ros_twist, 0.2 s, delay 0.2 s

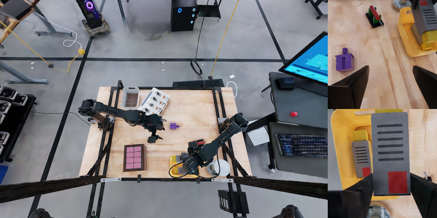R -240 -147 146, -2 14 -99, 100 -1 -2, 44. L -90 27 179, -24 -64 -73, -97 21 14, 58. Camera -296 20 1054, 40 0 -91, 1 -100 0

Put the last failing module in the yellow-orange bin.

right_twist: {linear: {x: 0.004, y: 0.004, z: 0.000}, angular: {x: -0.01, y: 0.00, z: -0.03}}
right_gripper: {position: 0.030}
left_twist: {linear: {x: 0.000, y: 0.000, z: 0.000}, angular: {x: 0.00, y: 0.00, z: 0.00}}
left_gripper: {position: 0.059}
